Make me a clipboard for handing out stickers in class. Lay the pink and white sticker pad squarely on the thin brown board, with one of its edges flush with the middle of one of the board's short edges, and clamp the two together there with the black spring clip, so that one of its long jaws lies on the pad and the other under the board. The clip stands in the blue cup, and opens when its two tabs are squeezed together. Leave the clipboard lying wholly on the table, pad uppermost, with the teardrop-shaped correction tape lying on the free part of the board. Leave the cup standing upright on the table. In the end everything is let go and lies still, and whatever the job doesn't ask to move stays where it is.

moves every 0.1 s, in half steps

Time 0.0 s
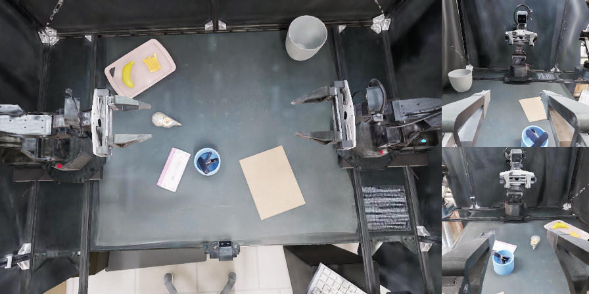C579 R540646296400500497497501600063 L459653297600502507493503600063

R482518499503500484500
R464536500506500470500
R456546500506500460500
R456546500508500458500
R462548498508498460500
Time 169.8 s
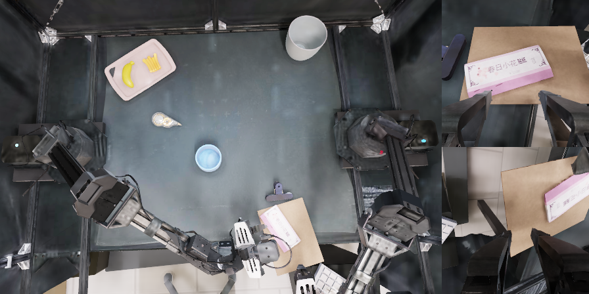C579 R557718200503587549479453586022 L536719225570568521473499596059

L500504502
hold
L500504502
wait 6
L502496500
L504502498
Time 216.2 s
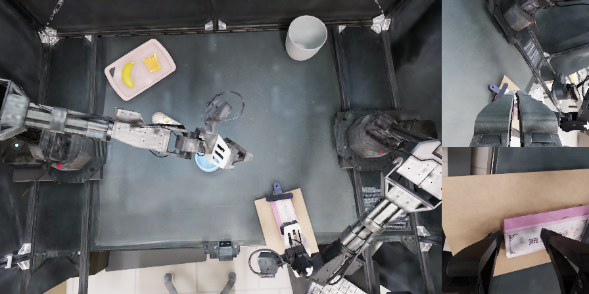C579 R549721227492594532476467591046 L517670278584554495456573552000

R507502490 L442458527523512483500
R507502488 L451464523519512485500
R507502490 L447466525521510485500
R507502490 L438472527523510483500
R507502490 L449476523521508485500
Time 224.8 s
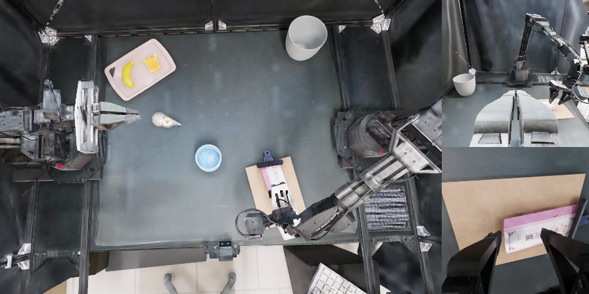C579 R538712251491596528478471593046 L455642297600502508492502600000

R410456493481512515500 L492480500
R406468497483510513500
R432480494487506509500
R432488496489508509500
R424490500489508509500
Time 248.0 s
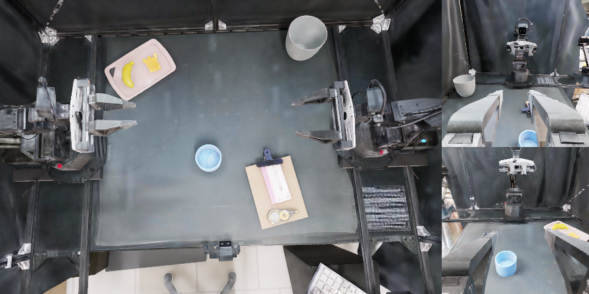C579 R540646296400499497497501600057 L454640297600502508492503600031

L500502500500500500525
L500502500500500500512
hold
hold
hold
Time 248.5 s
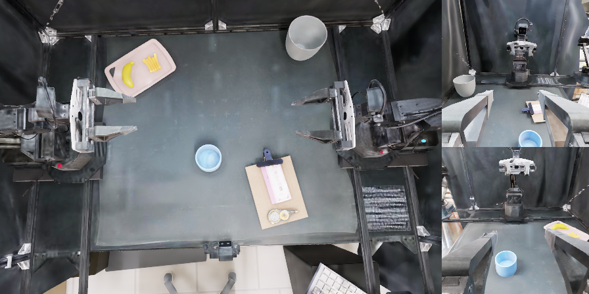C579 R540646296400499497497501600057 L454640297600502508492502600055

hold
hold
hold
hold
hold
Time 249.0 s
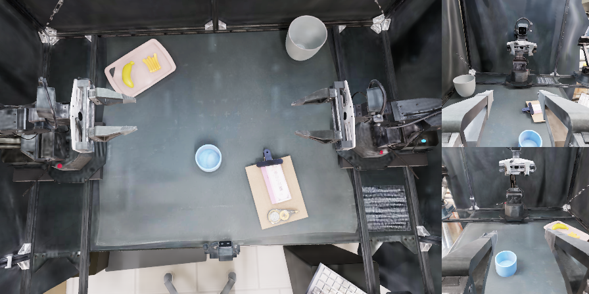C579 R540646296400499497497501600057 L454641297600502508492502600055

hold
hold
hold
hold
hold
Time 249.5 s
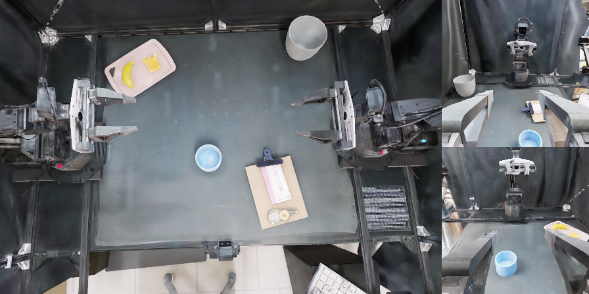C579 R540646296400499497497501600057 L454641297600502508492502600055

done
